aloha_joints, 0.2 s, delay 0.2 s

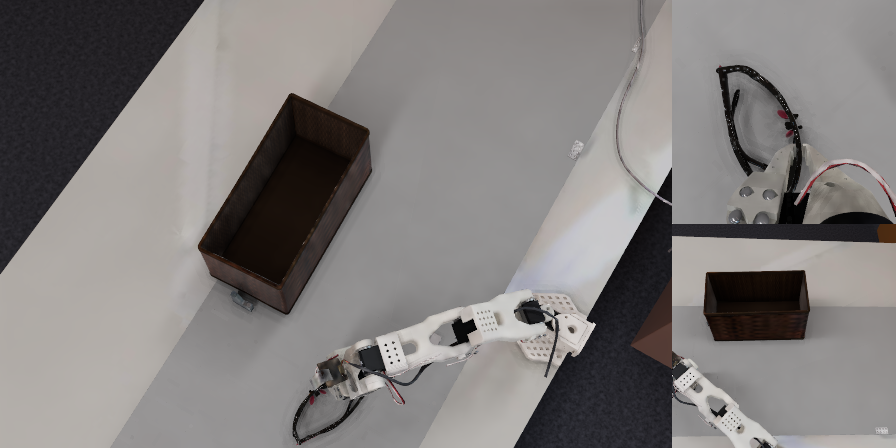R joints -50 49 -54 75 94, 198 251 32, 21 24 -95, 78 -62 1, 4. Camera 107 391 1437, 15 -24 -96, -85 -53 0
[-0.879, 0.862, -0.938, 1.304, 1.643, 0.03]

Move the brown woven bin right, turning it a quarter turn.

[-0.874, 0.890, -0.984, 1.321, 1.646, 0.17]
